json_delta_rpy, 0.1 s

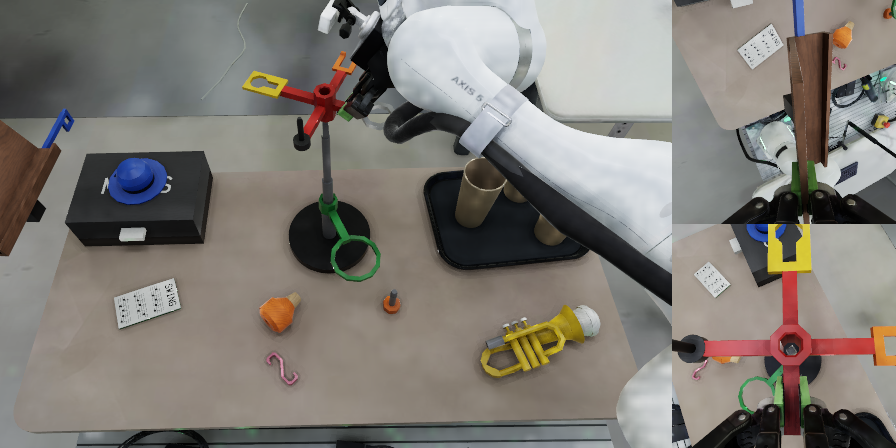R 574 -32 416, 18 46 -87, 92 -38 -1, 15. L 435 502 471, -30 -39 -87, -9 -90 44, 6. Camera -1 -8 982, 54 0 -84, -2 -100 -1

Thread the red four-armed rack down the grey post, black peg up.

{"right": {"position": {"x": -0.2, "y": -0.4, "z": -2.7}, "grip": 0.00}, "left": {"grip": 0.00}}
